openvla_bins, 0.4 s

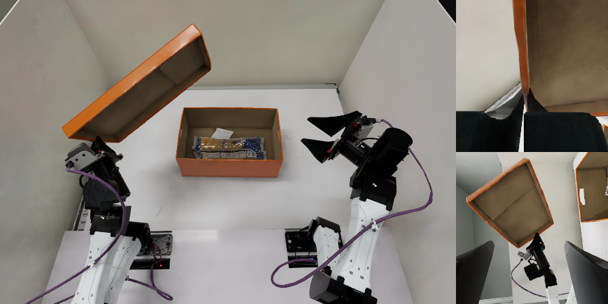R 225 -59 672, -61 -64 48, 4 58 82, 84. L -380 -35 714, -52 -84 16, 85 -53 -2, 3. Camera 933, 0 -51 -86

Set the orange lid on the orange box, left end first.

109 137 88 126 98 104 253 137 126 107 151 103 145 0
